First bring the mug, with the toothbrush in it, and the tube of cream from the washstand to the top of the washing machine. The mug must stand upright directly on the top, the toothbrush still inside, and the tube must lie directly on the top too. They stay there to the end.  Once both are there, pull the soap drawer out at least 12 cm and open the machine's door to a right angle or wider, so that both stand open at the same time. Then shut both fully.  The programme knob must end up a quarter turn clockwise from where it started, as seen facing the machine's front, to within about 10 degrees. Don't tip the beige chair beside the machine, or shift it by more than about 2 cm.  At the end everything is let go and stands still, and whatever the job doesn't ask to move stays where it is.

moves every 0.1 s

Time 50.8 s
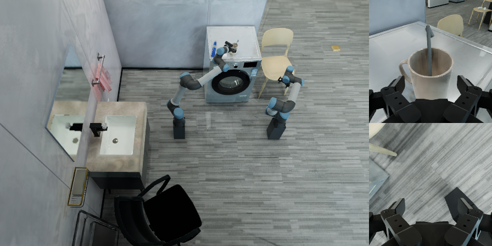C559 R787999780499600498573499432085 L637999847559549565574500433085

L475458470
L476458470
L485472481
L494487491
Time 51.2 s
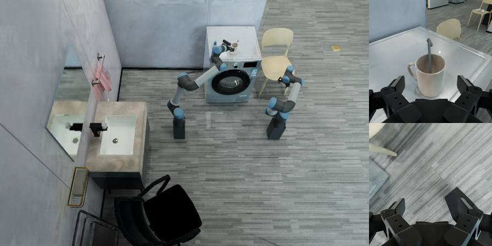C559 R787999780499600498573499432085 L630999839559549565574500433085

L500499498
L500499499
hold
hold
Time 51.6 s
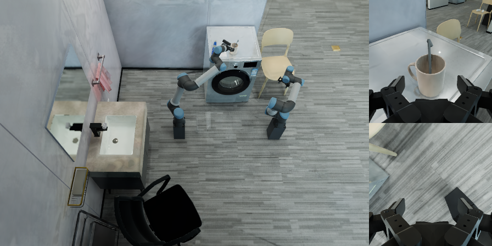C559 R787999780499600498573499432085 L630999839559549565574500433085

hold
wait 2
L483498505499498501500
L436492517498491501500
L370486529496483502500
